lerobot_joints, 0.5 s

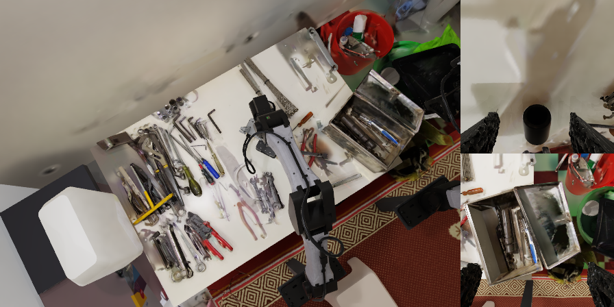R joints -13 78 98 -85 -6 -12, 274 -272 306, 44 1 -90, 0 -100 -1, 94. L joints -14 138 114 -69 14 -43, 431 84 22, -10 -21 -97, 50 -86 14, 61. Camera 316 335 1032, 16 -10 -98, -53 -85 0
{"right_j1.pos": -13.1, "right_j2.pos": 77.5, "right_j3.pos": 97.9, "right_j4.pos": -84.8, "right_j5.pos": -6.1, "right_j6.pos": -11.8, "right_grip.pos": 100, "left_j1.pos": -14.0, "left_j2.pos": 137.6, "left_j3.pos": 113.9, "left_j4.pos": -68.6, "left_j5.pos": 13.6, "left_j6.pos": -43.3, "left_grip.pos": 65}

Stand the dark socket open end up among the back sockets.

{"right_j1.pos": -13.1, "right_j2.pos": 77.5, "right_j3.pos": 97.9, "right_j4.pos": -84.8, "right_j5.pos": -6.1, "right_j6.pos": -11.8, "right_grip.pos": 100, "left_j1.pos": -14.3, "left_j2.pos": 137.9, "left_j3.pos": 112.8, "left_j4.pos": -68.1, "left_j5.pos": 13.6, "left_j6.pos": -43.7, "left_grip.pos": 22}
